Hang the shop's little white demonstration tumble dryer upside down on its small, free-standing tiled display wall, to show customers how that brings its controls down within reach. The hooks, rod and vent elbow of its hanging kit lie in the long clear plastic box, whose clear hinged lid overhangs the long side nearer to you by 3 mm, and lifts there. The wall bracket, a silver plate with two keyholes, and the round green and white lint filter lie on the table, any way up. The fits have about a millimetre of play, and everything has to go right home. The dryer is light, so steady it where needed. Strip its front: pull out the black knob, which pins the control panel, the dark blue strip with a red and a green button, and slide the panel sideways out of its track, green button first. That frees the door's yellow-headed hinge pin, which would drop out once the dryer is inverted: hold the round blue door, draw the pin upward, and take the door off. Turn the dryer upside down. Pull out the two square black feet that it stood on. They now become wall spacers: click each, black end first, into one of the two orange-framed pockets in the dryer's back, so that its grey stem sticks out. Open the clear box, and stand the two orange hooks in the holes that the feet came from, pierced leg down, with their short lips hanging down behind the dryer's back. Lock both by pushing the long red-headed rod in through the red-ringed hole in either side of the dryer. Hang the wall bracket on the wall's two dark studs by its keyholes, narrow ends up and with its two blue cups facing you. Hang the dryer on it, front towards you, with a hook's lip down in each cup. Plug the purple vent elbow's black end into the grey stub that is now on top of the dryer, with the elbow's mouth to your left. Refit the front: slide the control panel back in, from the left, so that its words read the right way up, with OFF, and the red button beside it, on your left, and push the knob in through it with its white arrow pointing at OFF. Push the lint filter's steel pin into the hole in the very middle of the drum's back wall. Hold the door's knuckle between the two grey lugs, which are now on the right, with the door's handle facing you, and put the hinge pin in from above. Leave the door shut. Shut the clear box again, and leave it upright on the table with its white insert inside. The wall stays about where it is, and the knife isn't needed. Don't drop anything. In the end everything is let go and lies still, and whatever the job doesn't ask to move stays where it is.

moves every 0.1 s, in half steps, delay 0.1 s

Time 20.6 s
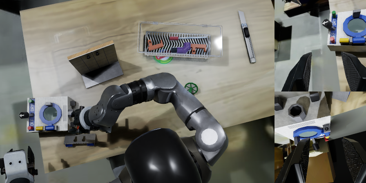C580 R443708261433573490493481402042e512679282 L411694244468564570594531514039e447686183

R495488507502500501500 L470492506487496534500
R495488509504498501500 L467490509485496539500
R496488509 L464490510482498547500
R496490509504498501500 L466490511486498550500
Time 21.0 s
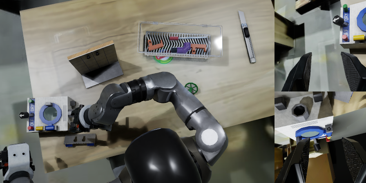C580 R443708262434574490494482402042e512678283 L407694246456563563586549511039e446684184

R496488511506498500500 L469492510487500551500
R496488511506498500500 L470490512489502553500
R496490511 L471490510490504554500
R496492511504500501500 L474488512492506555500
